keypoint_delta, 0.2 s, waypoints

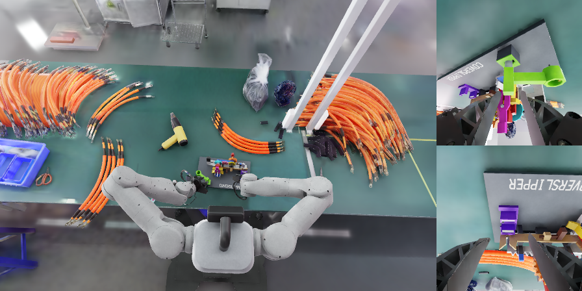R 177 1291 498, 5 86 50, -100 1 9, 58. L -60 1286 476, 45 71 54, -78 2 63, 32. Camera 1395, 1 88 48, 100 -1 0

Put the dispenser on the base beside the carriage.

R501501500503501499494499501 L507510507503501497496501503
